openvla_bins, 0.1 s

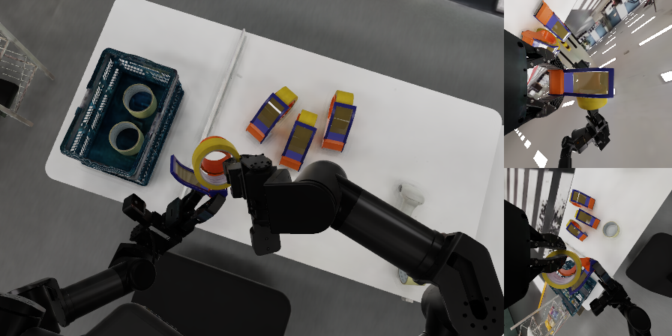R -28 -11 977, -20 -22 96, -97 20 -15, 14. L -76 47 1093, 74 -56 -36, 10 63 -77, 60. Camera 1293, 1 -19 -98

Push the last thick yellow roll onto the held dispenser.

127 129 129 134 129 130 0 128 128 128 128 128 127 49
